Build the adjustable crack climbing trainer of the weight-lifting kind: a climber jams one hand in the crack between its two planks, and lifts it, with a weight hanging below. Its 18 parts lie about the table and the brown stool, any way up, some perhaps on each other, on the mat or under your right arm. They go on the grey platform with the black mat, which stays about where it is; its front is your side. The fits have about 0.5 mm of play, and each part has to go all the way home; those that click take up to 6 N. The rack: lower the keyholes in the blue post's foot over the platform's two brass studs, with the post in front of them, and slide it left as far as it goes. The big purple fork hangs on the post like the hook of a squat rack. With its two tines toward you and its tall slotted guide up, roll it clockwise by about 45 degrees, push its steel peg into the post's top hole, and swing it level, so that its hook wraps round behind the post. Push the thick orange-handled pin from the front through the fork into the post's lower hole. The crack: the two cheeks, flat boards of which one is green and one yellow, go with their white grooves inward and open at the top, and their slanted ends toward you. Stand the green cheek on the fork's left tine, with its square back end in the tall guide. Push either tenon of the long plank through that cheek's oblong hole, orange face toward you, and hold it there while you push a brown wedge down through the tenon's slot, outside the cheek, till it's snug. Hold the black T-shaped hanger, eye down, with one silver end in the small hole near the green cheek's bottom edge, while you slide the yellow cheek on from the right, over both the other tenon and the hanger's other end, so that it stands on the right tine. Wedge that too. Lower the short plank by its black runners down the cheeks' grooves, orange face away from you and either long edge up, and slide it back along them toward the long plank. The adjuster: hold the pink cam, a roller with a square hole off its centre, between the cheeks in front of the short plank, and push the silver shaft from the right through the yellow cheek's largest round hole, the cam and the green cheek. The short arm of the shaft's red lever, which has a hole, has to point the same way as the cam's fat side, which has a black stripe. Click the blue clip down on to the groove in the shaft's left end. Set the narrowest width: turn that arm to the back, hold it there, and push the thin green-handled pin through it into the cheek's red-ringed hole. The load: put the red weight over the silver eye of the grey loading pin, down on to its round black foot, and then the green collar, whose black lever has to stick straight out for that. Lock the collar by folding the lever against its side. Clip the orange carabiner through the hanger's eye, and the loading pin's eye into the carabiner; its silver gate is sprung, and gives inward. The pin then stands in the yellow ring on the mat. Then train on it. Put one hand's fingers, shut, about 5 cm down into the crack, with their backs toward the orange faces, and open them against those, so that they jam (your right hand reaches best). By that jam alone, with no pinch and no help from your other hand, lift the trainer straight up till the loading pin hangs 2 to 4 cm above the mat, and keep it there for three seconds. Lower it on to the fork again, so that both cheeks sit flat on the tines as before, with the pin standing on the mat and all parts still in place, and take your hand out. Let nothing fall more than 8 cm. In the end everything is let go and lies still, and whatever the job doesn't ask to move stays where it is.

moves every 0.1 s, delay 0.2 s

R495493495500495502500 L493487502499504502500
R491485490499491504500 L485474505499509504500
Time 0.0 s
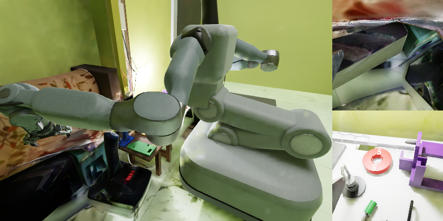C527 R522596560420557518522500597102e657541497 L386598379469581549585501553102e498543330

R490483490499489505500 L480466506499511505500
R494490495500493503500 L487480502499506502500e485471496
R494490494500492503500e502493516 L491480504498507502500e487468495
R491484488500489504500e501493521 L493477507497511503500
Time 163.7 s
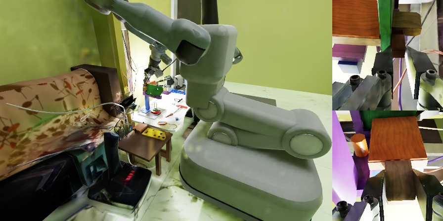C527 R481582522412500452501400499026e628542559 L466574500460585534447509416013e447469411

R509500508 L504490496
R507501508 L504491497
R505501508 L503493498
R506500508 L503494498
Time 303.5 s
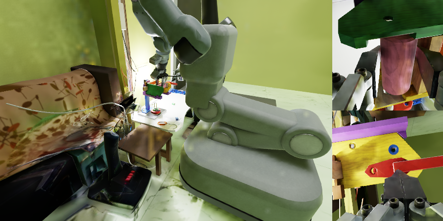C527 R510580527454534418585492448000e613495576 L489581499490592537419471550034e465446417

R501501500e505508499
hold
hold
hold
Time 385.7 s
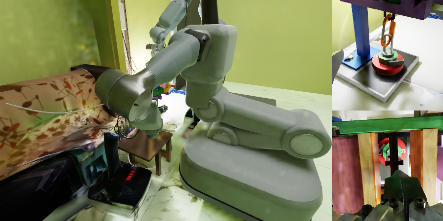C527 R481580509490599489415497553000e545439541 L484601476498514599600497503101e480529334

R502508499
R501508500
R502509500
R501507500
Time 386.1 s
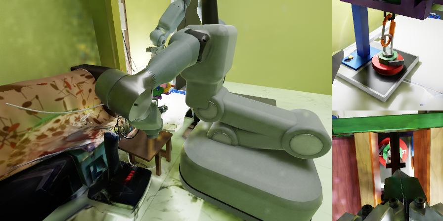C527 R481584508490599489415498553000e542441541 L484601476498514599600497503101e480529334

R501506499
R500506500
R501506500
R500506500
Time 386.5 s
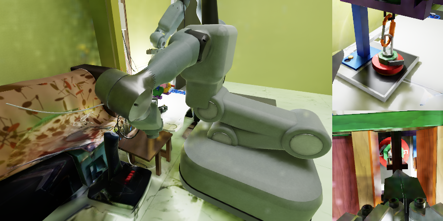C527 R481586508491599489415498553000e540442542 L484601476498514599600497503101e480529334

R500504500500500500540
R500502500500500500540
R500501500500500500540
R501500500500500500540
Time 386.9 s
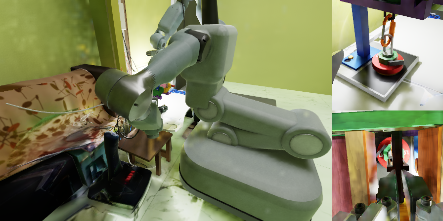C527 R481588508491599489415498553010e539443542 L484601476498514599600497503101e480529334

R501500500500500500540
R501501500500500499540
R501501500500500499540
R500500500500500500540
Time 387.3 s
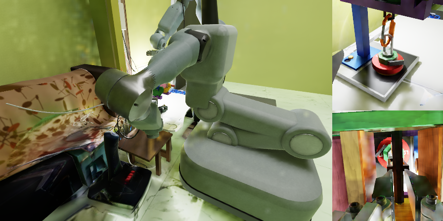C527 R481588508491599489415498553013e539443542 L484601476498514599600497503101e480529334

R500500500500500500540
R500500500500500500540
R500497500500500500540
R500494500500500500540
R500492500500500500540
R499491500500500500540
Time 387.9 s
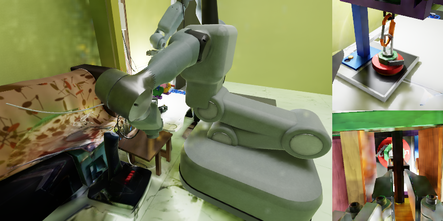C527 R481588508491599489415498553013e539442542 L484601476498514599600497503101e480529334

R499490499500500500540
R498490499500500501540
R497490500500500501540
R498490499499500500540
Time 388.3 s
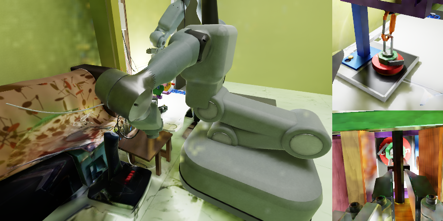C527 R482585508492599489415499553013e541441541 L484601476498514599600497503101e480529334

R498490499500500501540
R496489500500500501540
R497489499500500501540
R496489499500500501540
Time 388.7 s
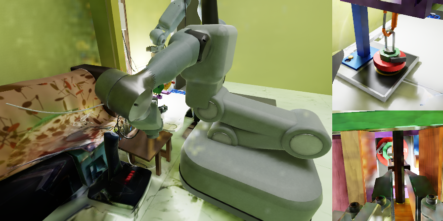C527 R482582508492599489415499553013e543439541 L484601476498514599600497503101e480529334

R497489499500500501540
R497490499500500501540
R497493499500500501540
R497496499499500500540
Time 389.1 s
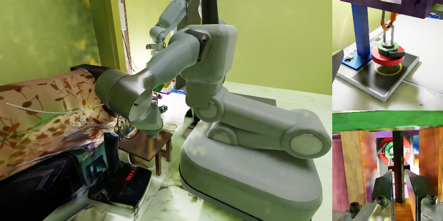C527 R482579508492599489415498552013e546438540 L484601476498514599600497503101e480529334

R498497499499500500540
R497497500500501501540e501498496
R497498500500501501540e501497496
R498498500500500501540
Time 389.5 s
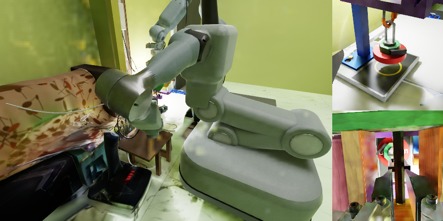C527 R482578508492599489415499553013e546438540 L484601476498514599600497503101e480529334

R498498499500500501540
R498498499500500501540
R498498499500499500540
R498498500500499500540
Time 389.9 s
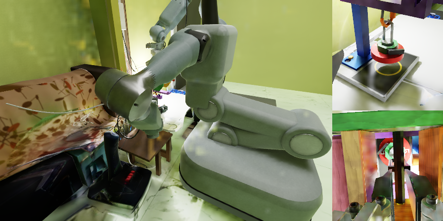C527 R482578508491599489415498553013e546437539 L484601476498514599600497503101e480529334

R497498500500500501540
R497498499500500501540
R498498499500500501540
R498498499500500500540
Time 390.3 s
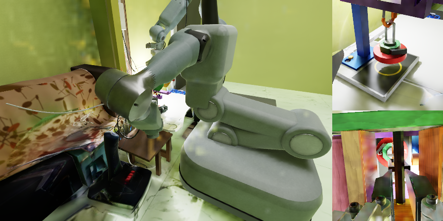C527 R482578508491599489415498553013e546437539 L484601476498514599600497503101e480529334

R498498499499500500540
R498498499500500501540
R498498500500500501540
R498498499500500500540
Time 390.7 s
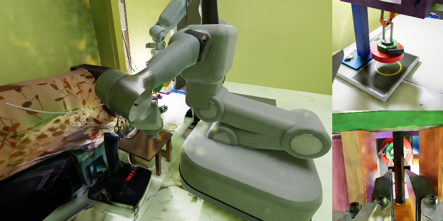C527 R482578508492599489415499553014e546437539 L484601476498514599600497503101e480529334

R498498499500500500540
R497498500500500501540
R498498499500500501540
R498498499500500501540
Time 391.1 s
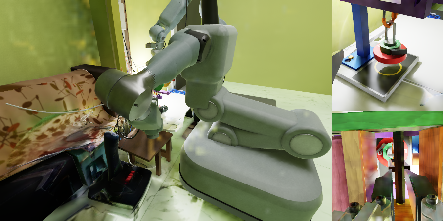C527 R482578508492599489415499553014e546437539 L484601476498514599600497503101e480529334

R498498499499500501540
R498498499499500500540
R498498500500500500540
R497498500500500501540
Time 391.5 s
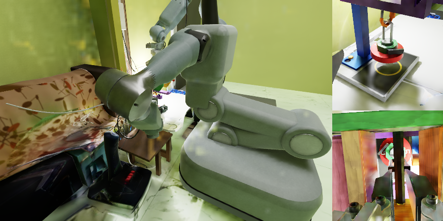C527 R482578508491599489415499553014e546437539 L484601476498514599600497503101e480529334

R498498500500500501540
R498498499500500501540
R498498500500500501540
R498498500500500500540
